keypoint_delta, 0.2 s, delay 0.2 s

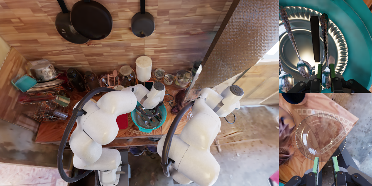R 500 979 388, 7 100 5, 60 0 -80, 29. L 98 1079 458, -1 100 -2, 82 2 57, 18. Camera 1210, -2 87 49, 100 2 0

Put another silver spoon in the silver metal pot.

R500500500497500503503500496 L505526499506499507500500501
